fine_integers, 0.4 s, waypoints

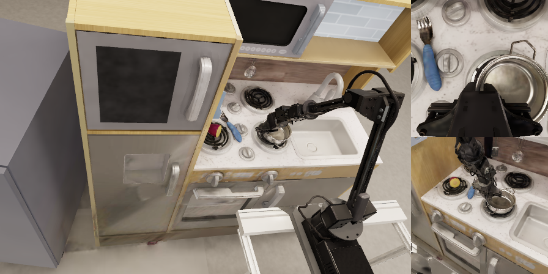R 348 31 49, 40 4 -92, 10 -100 0, 10. Camera -188 505 767, 56 -29 -78, -19 -96 22
34766,3117,4901,-30525,-1502,-6369,1050

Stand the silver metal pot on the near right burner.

34746,3461,4812,-30499,-1683,-6218,0
